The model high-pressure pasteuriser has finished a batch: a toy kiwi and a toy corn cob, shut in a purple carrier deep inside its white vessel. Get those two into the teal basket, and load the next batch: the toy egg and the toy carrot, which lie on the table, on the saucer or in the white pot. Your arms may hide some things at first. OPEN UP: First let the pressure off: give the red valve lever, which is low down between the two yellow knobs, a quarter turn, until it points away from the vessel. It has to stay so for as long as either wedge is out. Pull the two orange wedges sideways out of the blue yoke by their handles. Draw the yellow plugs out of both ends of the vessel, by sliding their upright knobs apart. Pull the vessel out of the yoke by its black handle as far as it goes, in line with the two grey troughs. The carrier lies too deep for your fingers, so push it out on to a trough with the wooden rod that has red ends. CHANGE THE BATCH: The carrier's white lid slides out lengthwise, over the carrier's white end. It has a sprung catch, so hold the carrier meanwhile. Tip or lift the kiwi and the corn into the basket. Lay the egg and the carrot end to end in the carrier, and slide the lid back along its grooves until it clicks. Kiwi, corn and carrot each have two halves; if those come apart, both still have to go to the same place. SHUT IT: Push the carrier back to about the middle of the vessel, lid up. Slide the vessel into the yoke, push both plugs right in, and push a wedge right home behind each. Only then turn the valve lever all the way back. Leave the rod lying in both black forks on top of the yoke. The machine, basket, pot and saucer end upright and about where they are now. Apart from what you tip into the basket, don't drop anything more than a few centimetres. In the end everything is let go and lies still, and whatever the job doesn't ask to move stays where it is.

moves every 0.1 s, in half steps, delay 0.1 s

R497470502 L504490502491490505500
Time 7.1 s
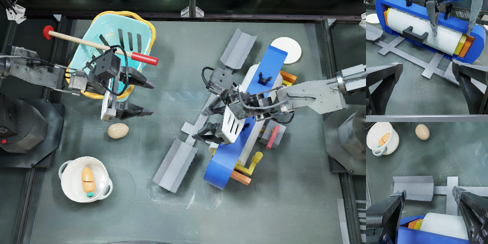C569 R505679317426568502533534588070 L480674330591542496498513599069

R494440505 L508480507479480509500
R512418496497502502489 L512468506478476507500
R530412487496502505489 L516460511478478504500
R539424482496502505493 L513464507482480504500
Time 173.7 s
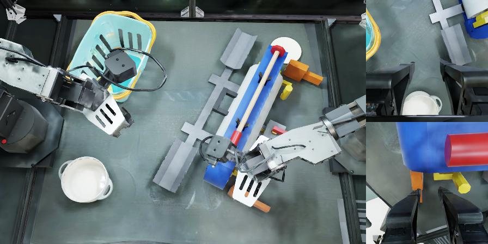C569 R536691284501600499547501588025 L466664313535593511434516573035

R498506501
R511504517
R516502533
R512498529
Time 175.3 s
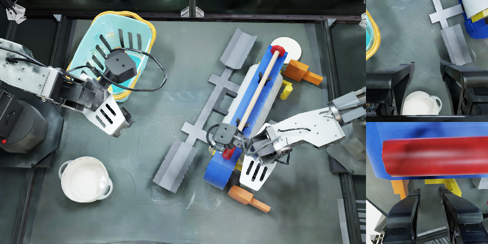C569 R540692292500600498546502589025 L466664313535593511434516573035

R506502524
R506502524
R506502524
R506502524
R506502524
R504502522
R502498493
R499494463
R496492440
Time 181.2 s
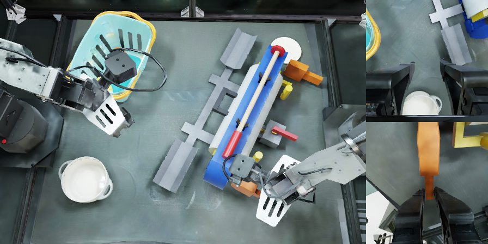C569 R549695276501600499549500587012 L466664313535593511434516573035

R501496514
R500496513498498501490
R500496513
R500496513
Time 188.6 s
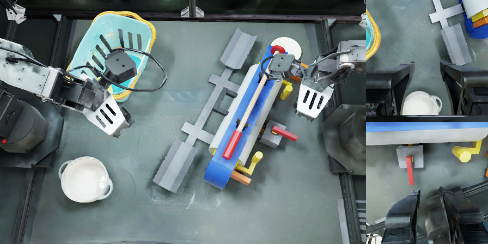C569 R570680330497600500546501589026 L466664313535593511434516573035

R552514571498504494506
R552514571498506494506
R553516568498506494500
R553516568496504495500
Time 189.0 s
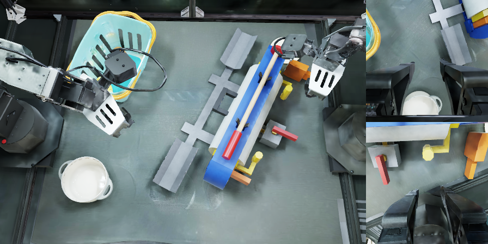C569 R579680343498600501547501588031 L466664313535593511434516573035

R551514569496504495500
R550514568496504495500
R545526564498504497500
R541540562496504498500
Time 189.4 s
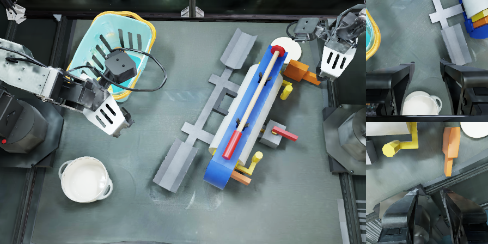C569 R589682356499600501547500588032 L466664313535593511434516573035

R536546556
R526538533496506498500
R517544512495504496500
R508548501495500496500
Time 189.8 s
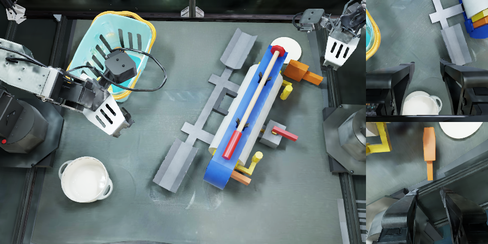C569 R593686364499600502549499587032 L466664313535593511434516573035

R510550497495502496500
R510546497
R510542497493502498500
R509536495493502498500
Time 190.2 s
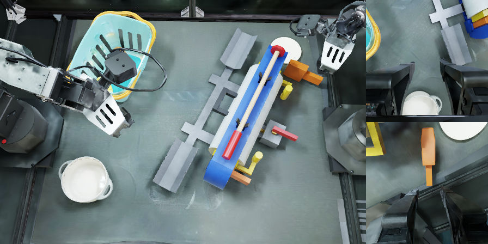C569 R593692365499600502549499587032 L466664313535593511434516573035

R511532494493502498500
R508530494
R509532493495502496500
R507532492495502496500
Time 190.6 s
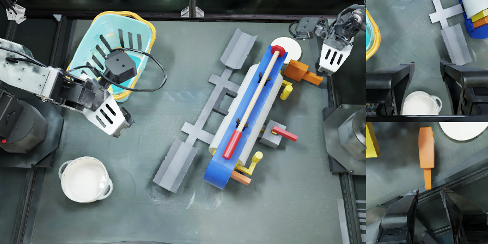C569 R593695365499600501549499587032 L466664313535593511434516573035

R508524494
R508520491493502498500
R508516491493502498500
R507514492494502499500
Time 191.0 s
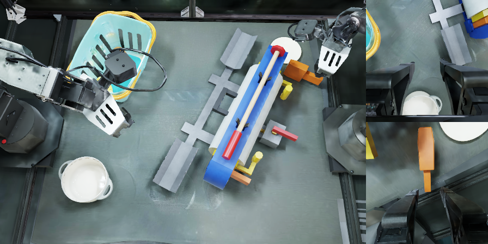C569 R594697365499600502548499588032 L466664313535593511434516573035

R507514492
R508514491495502496500
R505508494
R505506496
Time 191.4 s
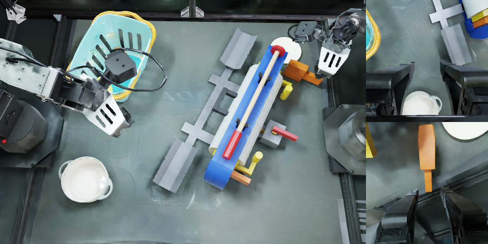C569 R594698365500600500549500587032 L466664313535593511434516573035

R503504498
hold
hold
hold
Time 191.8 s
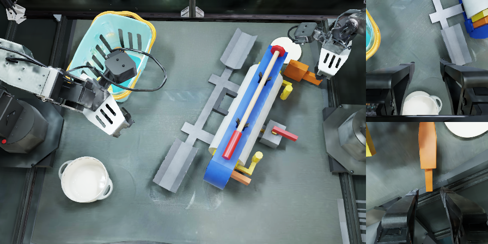C569 R595699364500600499549501587032 L466664313535593511434516573035

hold
R500512500
R500522503
R498530501501500502494
R500534500500500500494
R500522500
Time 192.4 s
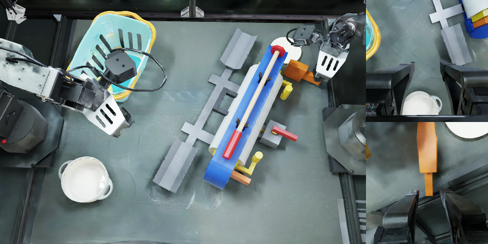C569 R595703364500600499549500587029 L466664313535593511434516573035

R500510500
hold
hold
R500502500500500500474
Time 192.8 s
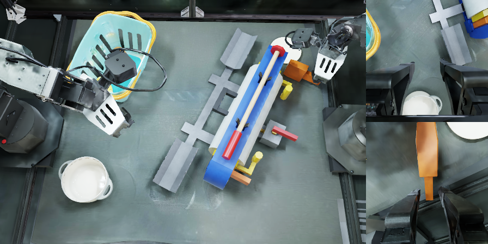C569 R595705364500600499549501587027 L466664313535593511434516573035

R500500500500498500474
R500500500500498500487
R500500500500500500489
R502500499500500500489
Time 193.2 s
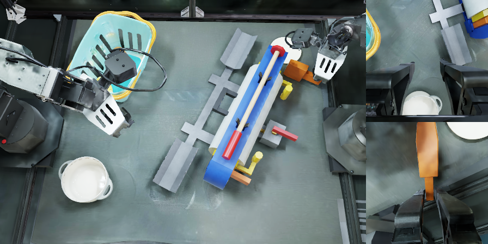C569 R595705364500600499549500587012 L466664313535593511434516573035

R500500500500500500489
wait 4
R499478498
R500456497
R498438501
R495430509
R486440498
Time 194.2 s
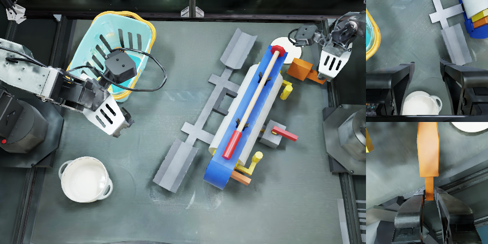C569 R596699363502600497549501587012 L466664313535593511434516573035

R477452487504498505490
R469470476504496505490
R469482473502496503490
R472490476
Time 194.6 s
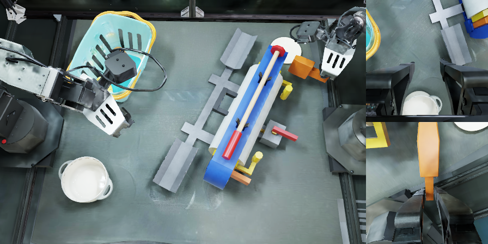C569 R594693360501600498549501587012 L466664313535593511434516573035

R477496480
R479498483
R480500488
R481500489
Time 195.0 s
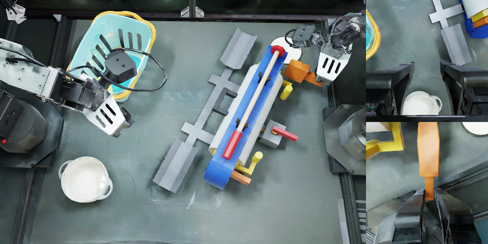C569 R590693356501600498549501587012 L466664313535593511434516573035

R481500489
R481500489
R483500491
R488498494
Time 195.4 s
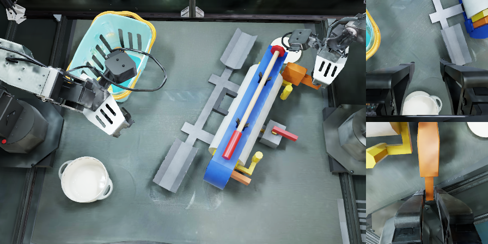C569 R588693354501600499549501587012 L466664313535593511434516573035

R492498499
R494498499
R494498499
R494498499
R494498499
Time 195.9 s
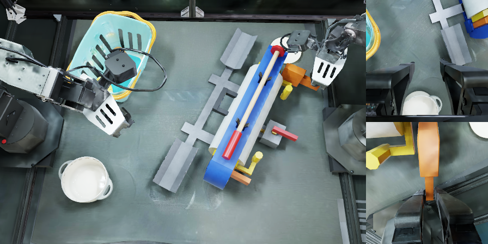C569 R587693354501600499549501587012 L466664313535593511434516573035

R496498501
R497498502
R497496502
hold
R497498502
R497498502
R497498502
R497496502
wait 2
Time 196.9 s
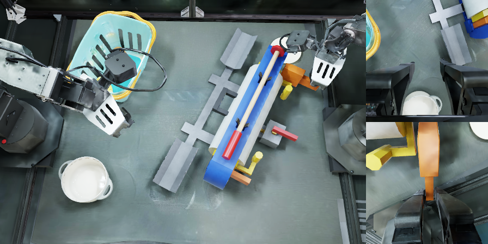C569 R587693354500600499548501588012 L466664313535593511434516573035

hold
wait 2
R491502505500498500490
R482502509
R474504512
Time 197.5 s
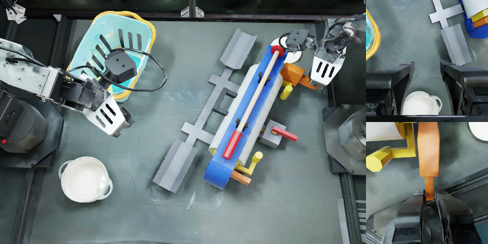C569 R586693354500600499548501588012 L466664313535593511434516573035

R471502515
R471508515
R473514514
R472518516
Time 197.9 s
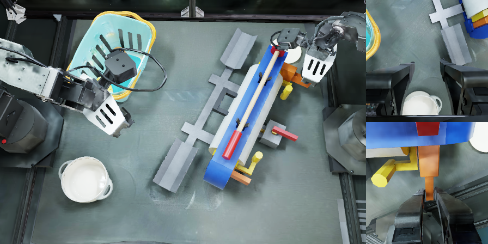C569 R581694356501600499547501588012 L466664313535593511434516573035

R472520516
R472514516
R474510515
R478506514
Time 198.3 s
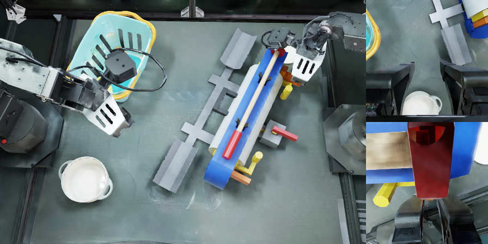C569 R576697359501600498548501588012 L466664313535593511434516573035

R481502512
R483502511
R483500511
R485500509
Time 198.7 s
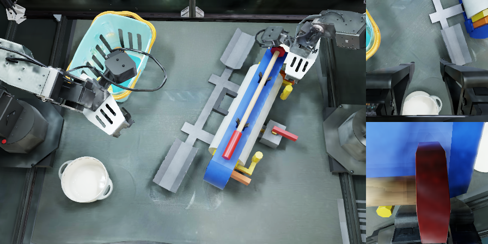C569 R573698361501600498547501588012 L466664313535593511434516573035

R486498511
R486498508
R488498507
R486498508504500505490
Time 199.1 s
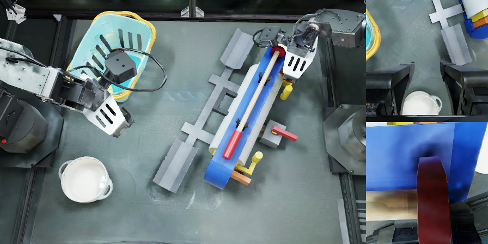C569 R572698361502600497547501588012 L466664313535593511434516573035

R487498510504500505490
R486498508504500505490
R486498508504500505490
R487496510504500505490
R487496510505500506490
R486496508504500505490
R491500505504500505514
R496504501504500505510
R497502502504500505508
R502502496
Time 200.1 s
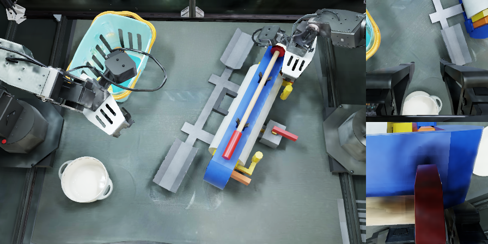C569 R571698362501600499547501588021 L466664313535593511434516573035

R502502496
R502502496
R505486494
R507470492
R520446487
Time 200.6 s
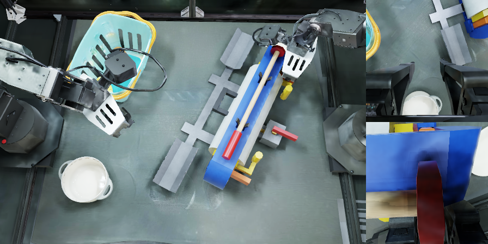C569 R572697362500600499547501588021 L466664313535593511434516573035

R528426484
R530420464501496507500
R531424445500492510500
R518458428499486516493
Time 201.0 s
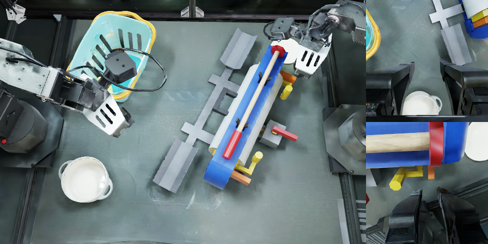C569 R576685357497600500547502588021 L466664313535593511434516573035

R502490418499482518493
R492510418499480518495
R489514417499482518495
R489516417499482518495
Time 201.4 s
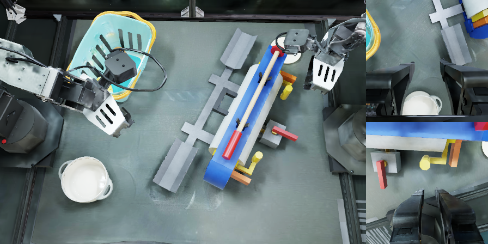C569 R575681343485599500537506593014 L466664313535593511434516573035

R491518421498482517500
R490538429498486514500
R487554441499490511500
R488558451499490508500
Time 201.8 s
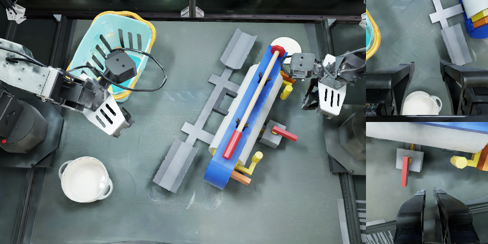C569 R572684330473596498528510596009 L466664313535593511434516573035

R494540472500494503500
R497538487500498500491
R499542496500500497491
R500546497
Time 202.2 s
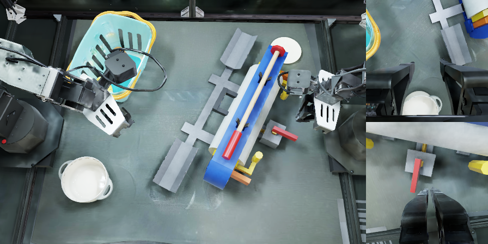C569 R569690325468595497524511596001 L466664313535593511434516573035

R500540497
R500534497
R503532498
R503530498
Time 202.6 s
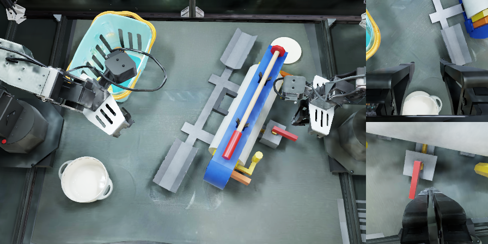C569 R568695324468595497524511596000 L466664313535593511434516573035

R504528499
R504528499
R506524498
R506520498501500494500
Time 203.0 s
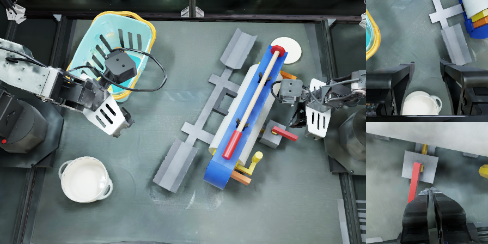C569 R568698324468595497524511596000 L466664313535593511434516573035

R507514499
R507512499
R508510501
R507510499
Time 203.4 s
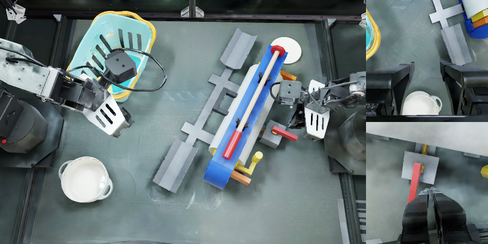C569 R568699324469595497524511596000 L466664313535593511434516573035

R508510501501498494500
R507508499
R504506499
R503502500
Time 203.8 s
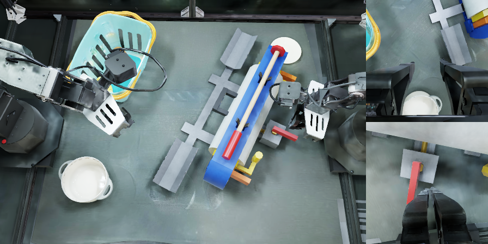C569 R568700324470595497524511596000 L466664313535593511434516573035

hold
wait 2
R498500478497510502500
R497500454495520504500
R485500441495524506500
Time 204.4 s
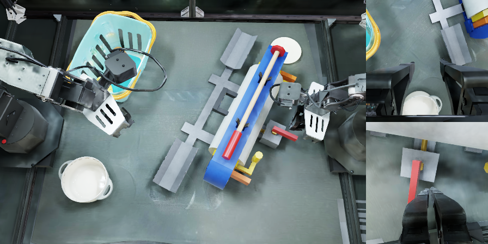C569 R569701321470595498532512594000 L466664313535593511434516573035

R470498442496522508500
R461500457495520506500
R453494468496518508500
R451490480496516508500
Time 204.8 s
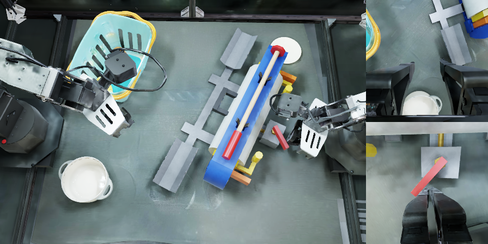C569 R566702313468595499544515589000 L466664313535593511434516573035

R465490487499510506500
R467490493499508506500
R466488496499506508500
R466488499499508508500
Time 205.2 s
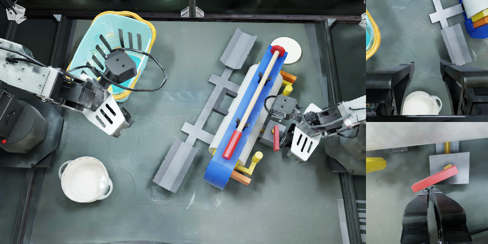C569 R561702311467595501550517585000 L466664313535593511434516573035

R467488500498508507500
R467488500498506507500
R467488500498508507500
R468488502498510507500
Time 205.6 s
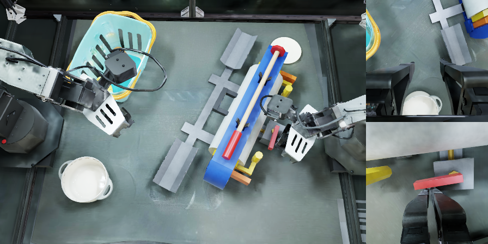C569 R558702311466594501552518583000 L466664313535593511434516573035

R474486502498506507500
R480488503499504506500
R480486503501502507500
R481486505501502507500
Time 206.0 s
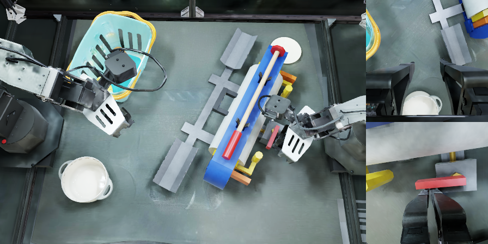C569 R557702311467594501555518582000 L466664313535593511434516573035

R481486505501502507500
R480484503499502508500
R480486503499502508500
R480484503499502508500
R502476499499502508500
R522468493499502508500
R526432488
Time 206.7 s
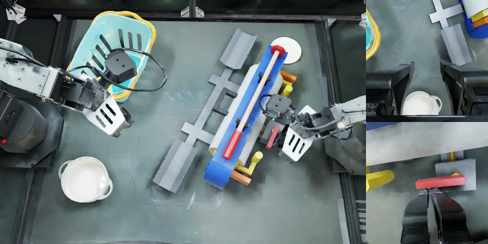C569 R558701311465594502555519581000 L466664313535593511434516573035

R524406482
R504386466500500503514
R490382452500500503509
R477392432500500503519
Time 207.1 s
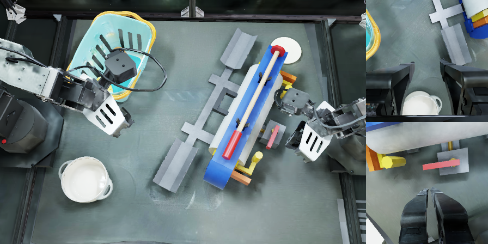C569 R561686307465594502555519581006 L466664313535593511434516573035

R467400419498498504512
R464408411500498503521
R461408411500498503515
R473436442501500504508
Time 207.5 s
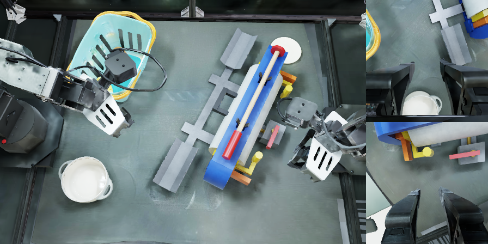C569 R557671293465594502555519581030 L466664313535593511434516573035

R483462475
R489480496
R490484500
R492486499
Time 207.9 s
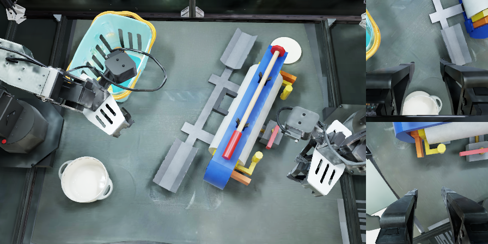C569 R555667288466594502555518582034 L466664313535593511434516573035

R493486501
R496488501
R497492500
R497494500
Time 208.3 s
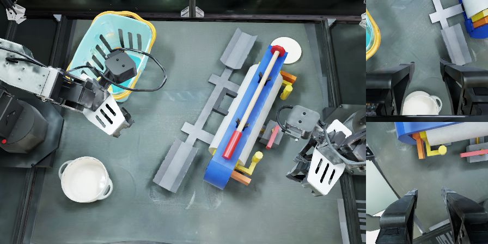C569 R555666287464593502555519582034 L466664313535593511434516573035

R500496500
hold
hold
hold
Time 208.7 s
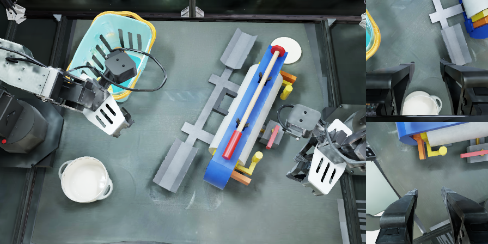C569 R554665288464593502555520581034 L466664313535593511434516573035

hold
hold
hold
hold
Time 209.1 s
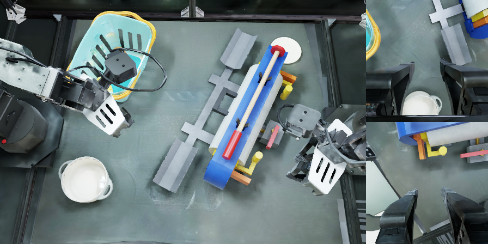C569 R554665288464593502555520581034 L466664313535593511434516573035

hold
hold
hold
hold
